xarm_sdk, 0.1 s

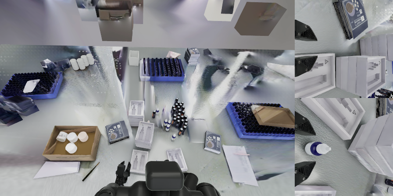R 281 -50 66, 61 36 -71, 51 -86 0, 55. L 251 214 126, 81 -6 -58, -8 -100 0, 33. Camera -62 73 1296, 64 2 -77, 7 -100 3
right.set_servo_cartesian([281.0, -50.3, 65.9, -179.9, -44.8, 30.5])
right.set_gripper_position(430)
left.set_servo_cartesian([251.4, 214.3, 125.8, -179.8, -54.7, -4.5])
left.set_gripper_position(262)

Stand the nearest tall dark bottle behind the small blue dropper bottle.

right.set_servo_cartesian([277.9, -92.4, 94.6, -179.7, -44.8, 25.1])
right.set_gripper_position(436)
left.set_servo_cartesian([251.5, 214.3, 125.6, -179.9, -54.6, -4.4])
left.set_gripper_position(266)
